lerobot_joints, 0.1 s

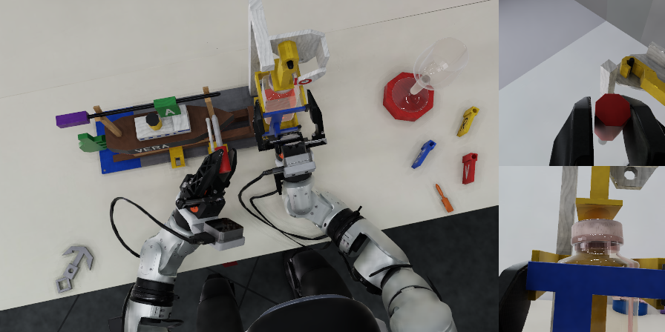R joints -37 -10 40 44 -7 -52 -54, 365 -60 158, 83 4 56, 1 -100 6, 74. L joints -19 26 -18 -2 37 -43 28, 278 45 243, 49 -56 67, 3 -76 -65, 16. Camera 142 39 844, 19 -4 -98, -19 -98 0
{"right_j1.pos": -36.6, "right_j2.pos": -9.8, "right_j3.pos": 39.7, "right_j4.pos": 44.2, "right_j5.pos": -6.6, "right_j6.pos": -52.2, "right_j7.pos": -53.7, "right_grip.pos": 91, "left_j1.pos": -18.6, "left_j2.pos": 26.4, "left_j3.pos": -18.1, "left_j4.pos": -1.6, "left_j5.pos": 36.6, "left_j6.pos": -42.8, "left_j7.pos": 27.8, "left_grip.pos": 19}

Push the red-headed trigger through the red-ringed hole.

{"right_j1.pos": -35.6, "right_j2.pos": -11.6, "right_j3.pos": 39.6, "right_j4.pos": 41.1, "right_j5.pos": -5.7, "right_j6.pos": -49.8, "right_j7.pos": -52.1, "right_grip.pos": 65, "left_j1.pos": -18.6, "left_j2.pos": 26.4, "left_j3.pos": -18.1, "left_j4.pos": -1.6, "left_j5.pos": 36.6, "left_j6.pos": -42.8, "left_j7.pos": 27.8, "left_grip.pos": 0}
